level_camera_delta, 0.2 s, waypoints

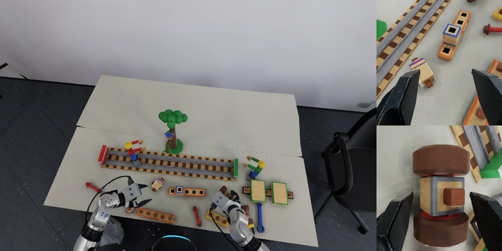R 188 1040 232, -3 75 66, 58 -53 62, 56. L -151 955 226, 77 54 34, 37 5 -93, 53. Camera 1073, 1 87 49, 100 -1 0

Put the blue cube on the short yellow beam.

R502479493487500514499 L548523518494524512499
